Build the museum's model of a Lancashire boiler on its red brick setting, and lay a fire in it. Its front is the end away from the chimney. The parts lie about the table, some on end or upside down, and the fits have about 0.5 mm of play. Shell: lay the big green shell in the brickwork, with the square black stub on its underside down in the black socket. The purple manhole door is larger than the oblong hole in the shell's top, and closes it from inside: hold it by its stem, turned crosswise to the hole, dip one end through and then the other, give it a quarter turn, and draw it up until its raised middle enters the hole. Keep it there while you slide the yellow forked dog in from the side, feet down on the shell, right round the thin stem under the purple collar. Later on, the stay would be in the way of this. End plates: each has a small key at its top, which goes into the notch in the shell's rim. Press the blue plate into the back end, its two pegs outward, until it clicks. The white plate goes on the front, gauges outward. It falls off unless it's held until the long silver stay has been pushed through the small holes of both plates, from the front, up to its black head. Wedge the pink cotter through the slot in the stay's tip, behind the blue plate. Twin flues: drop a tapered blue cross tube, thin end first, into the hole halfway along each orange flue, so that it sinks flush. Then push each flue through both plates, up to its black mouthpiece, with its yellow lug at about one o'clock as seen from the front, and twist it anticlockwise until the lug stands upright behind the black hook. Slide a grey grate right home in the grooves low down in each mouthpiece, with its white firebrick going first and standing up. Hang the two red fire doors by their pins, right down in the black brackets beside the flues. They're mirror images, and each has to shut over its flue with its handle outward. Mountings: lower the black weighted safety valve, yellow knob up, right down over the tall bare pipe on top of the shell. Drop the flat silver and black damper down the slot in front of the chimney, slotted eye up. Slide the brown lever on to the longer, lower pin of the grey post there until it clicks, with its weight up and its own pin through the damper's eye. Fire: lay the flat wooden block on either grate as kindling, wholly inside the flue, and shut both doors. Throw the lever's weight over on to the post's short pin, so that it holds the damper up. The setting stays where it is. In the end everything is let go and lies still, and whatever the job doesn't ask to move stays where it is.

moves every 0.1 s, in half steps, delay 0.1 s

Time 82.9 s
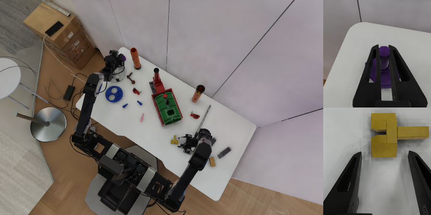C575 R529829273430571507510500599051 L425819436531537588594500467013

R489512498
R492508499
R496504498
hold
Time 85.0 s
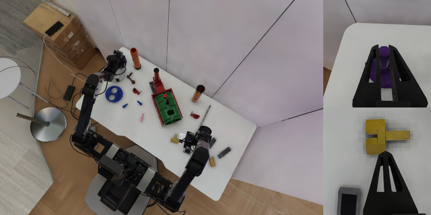C575 R531816278441579516530504595000 L431811428527545585590520461013

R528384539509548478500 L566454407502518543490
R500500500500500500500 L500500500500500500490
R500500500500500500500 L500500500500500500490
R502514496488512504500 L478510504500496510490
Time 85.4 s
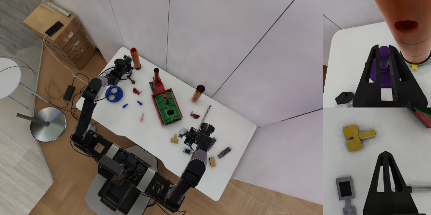C575 R535802283452583528547497588000 L441806417526549583581535454013

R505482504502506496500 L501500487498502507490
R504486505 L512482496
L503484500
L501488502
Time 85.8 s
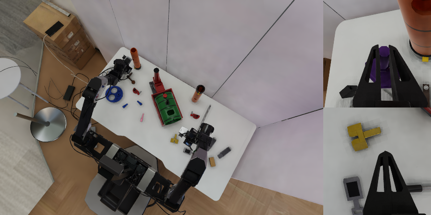C575 R535802283453584528551499586000 L439808417523552583580538454013

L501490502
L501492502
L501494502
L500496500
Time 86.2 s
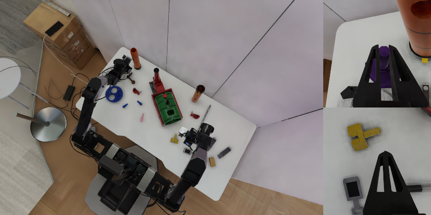C575 R535802283453584528551499586000 L439807417523551583580538454013

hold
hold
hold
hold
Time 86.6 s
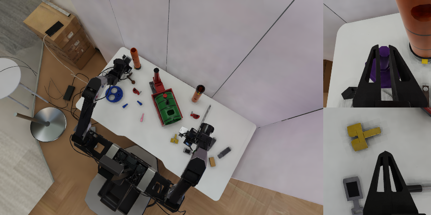C575 R535802283454584528551499586000 L439807417524551583580538454013

R504514495500494503540
R506526488499490506540
R509546476498482514540
R512552466500478517532
R511540474498488514519
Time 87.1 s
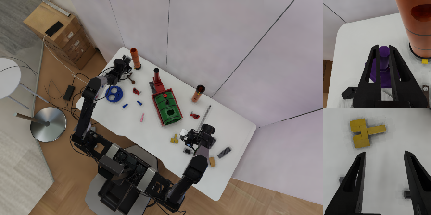C575 R536808280447581524540500592048 L439807417524551583580538454013

R506534478499492513508
R501528477504488512500
R502530476502488513500
R501528477499492513500
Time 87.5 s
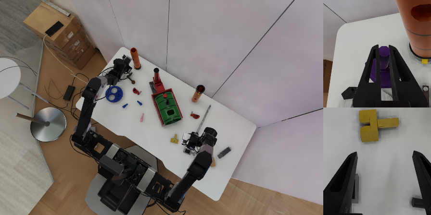C575 R537814276439577520531500595061 L439807417524551583580538454013

R501522484500494510500
R501512492502496506500
R500508493502498506500
R498510494504498505500
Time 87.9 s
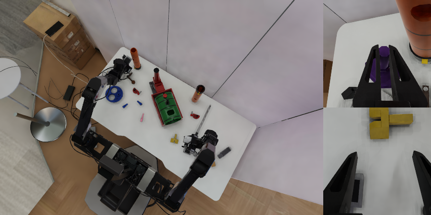C575 R537818273434573517526501596061 L439807417524551583580538454013

R497514492502498506500
R496514491502496506500
R495510496
R494504499
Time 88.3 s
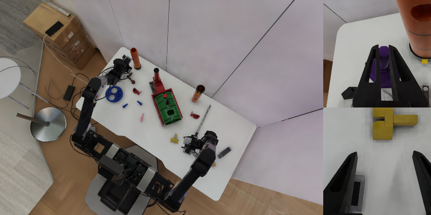C575 R536821272431571517524500597061 L439807417524551583580538454013

R496500501
hold
hold
hold
R500496500502500499489
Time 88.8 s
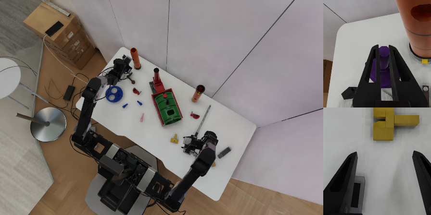C575 R536821272431571517524500597061 L439807417524551583580538454013

R501494502502500499489
R485508506502502499493
R470522510502504499500
R472520503
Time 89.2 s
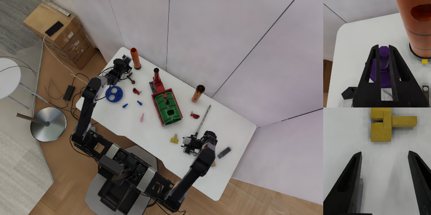C575 R535822273432571519525499597051 L439807417524551583580538454013

R477520499
R484520502
R481522501497500500500
R483518500
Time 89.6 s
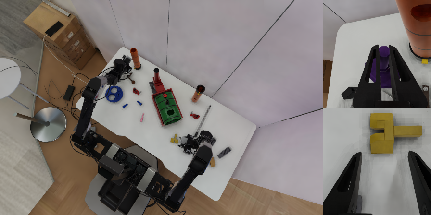C575 R530826274432571519525498597051 L439807417524551583580538454013

R487516499
R494510499
R493510500
R491510502
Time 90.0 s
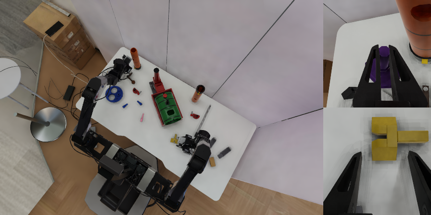C575 R528828274432571518525499597051 L439807417524551583580538454013

R488512501
R488512501
R493508500
R497504500
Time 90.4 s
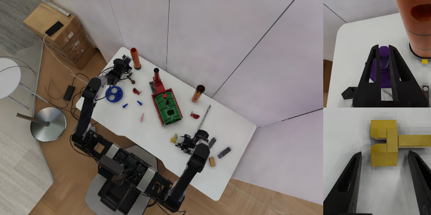C575 R526830275432571518525499597051 L439807417524551583580538454013

hold
hold
hold
R500500500498500501460
R500500500498500501460
